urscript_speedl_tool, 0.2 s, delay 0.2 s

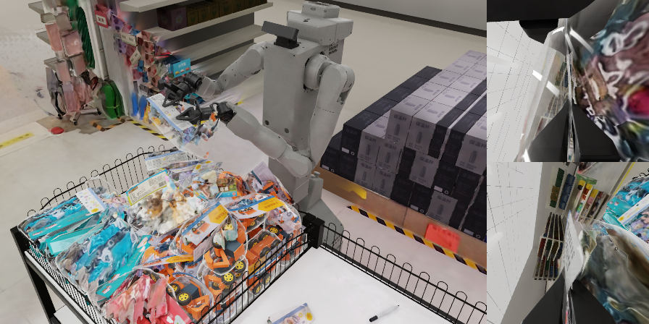R -338 840 1659, -52 18 -84, -20 93 32, 2. L -275 872 1605, -92 -4 -38, -17 93 31, 3. Camera 1482, 0 56 83, 100 0 0

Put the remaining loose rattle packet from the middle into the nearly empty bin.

speedl(in_tool([0.000, -0.004, -0.001, 0.02, -0.02, -0.01]), a=5) # right
rq_move(153) # right
speedl(in_tool([-0.002, 0.006, 0.002, 0.00, 0.00, 0.00]), a=5) # left
rq_move(255) # left
